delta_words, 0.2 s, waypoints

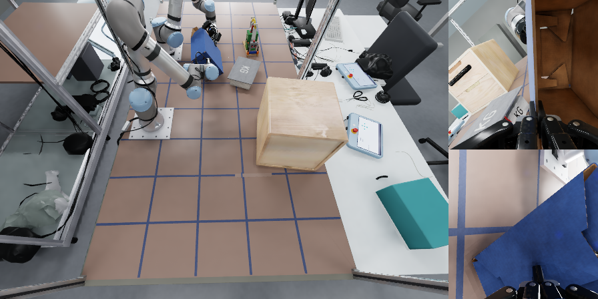R -93 866 1129, -13 53 84, -8 -85 53, 0. L -54 864 1381, 12 5 -99, -79 61 -7, 4. Camera 993, 2 87 49, 100 -2 0

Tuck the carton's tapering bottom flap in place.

R left 3 away 18 tipaway 0 L right 0 close 4
